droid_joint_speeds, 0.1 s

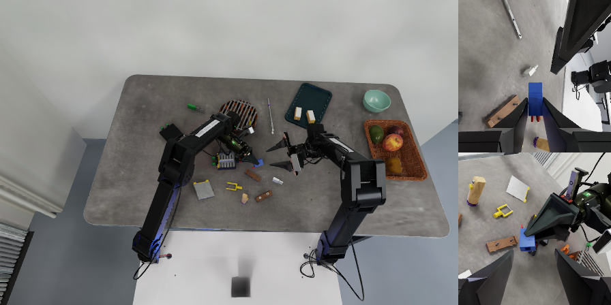R joints 3 104 67 -39 -66 -121, 340 -126 115, 0 89 -46, 73 31 60, 51. L joints -31 138 115 -61 58 20, 333 -68 87, -41 -74 -53, -61 -21 77, 15. Camera -126 47 979, 49 -1 -87, 1 -100 2

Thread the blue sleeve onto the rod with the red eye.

[0.07, 0.04, 0.00, 0.09, 0.02, -0.03, 0.43, 0.00, 0.00, 0.00, 0.00, 0.00, 0.00, 1.00]
